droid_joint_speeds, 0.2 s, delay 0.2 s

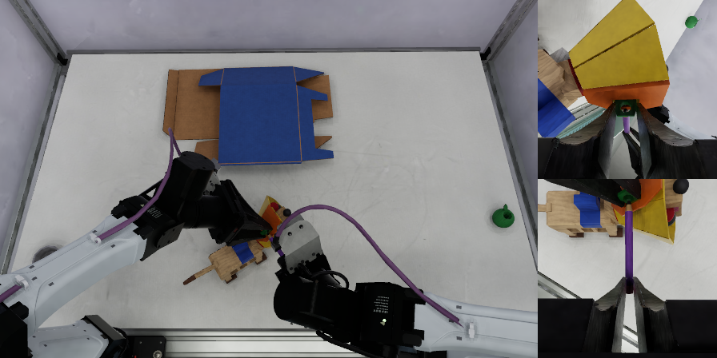R joints 78 67 46 -29 35 33, 135 -37 146, 66 41 -63, 53 -85 1, 7. L joints -36 79 45 -13 26 -74, 217 21 132, 23 -71 -67, 38 -57 73, 21. Camera -25 -3 869, 42 1 -91, 0 -100 -1

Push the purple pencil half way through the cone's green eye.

[-0.06, 0.09, 0.05, 0.07, -0.04, -0.06, 1.00, -0.01, 0.00, 0.00, 0.00, -0.01, 0.00, 0.84]
